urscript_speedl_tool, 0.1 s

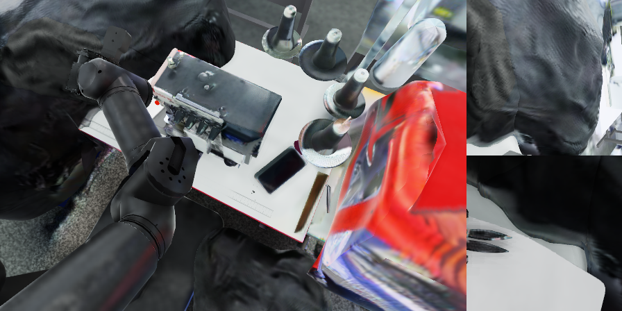R -290 670 395, 11 94 32, 94 0 -35, 32. L -549 476 425, 52 57 63, 76 2 -65, 107. Camera 783, 0 96 29, 100 0 0

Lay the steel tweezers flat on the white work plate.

speedl(in_tool([-0.011, 0.014, -0.120, -0.03, -0.02, -0.01]), a=5) # right
rq_move(178) # right
speedl(in_tool([0.000, 0.000, 0.000, 0.00, 0.00, 0.00]), a=5) # left
rq_move(0) # left
